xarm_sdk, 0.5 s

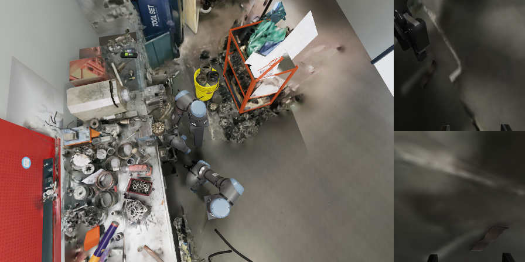R 359 -275 43, 65 40 -65, -53 85 0, 55. L 199 -72 170, 47 -42 -78, -65 42 -63, 44. Camera 125 226 2312, -6 -31 -95, -98 19 0
right.set_servo_cartesian([359.4, -274.5, 42.6, 179.6, 49.7, -148.5])
right.set_gripper_position(536)
left.set_servo_cartesian([198.7, -72.2, 169.6, -141.0, -4.3, -126.3])
left.set_gripper_position(429)

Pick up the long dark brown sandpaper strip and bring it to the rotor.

right.set_servo_cartesian([360.7, -249.2, 30.8, 179.9, 50.0, -148.2])
right.set_gripper_position(384)
left.set_servo_cartesian([198.8, -72.2, 169.6, -141.0, -4.4, -126.3])
left.set_gripper_position(422)
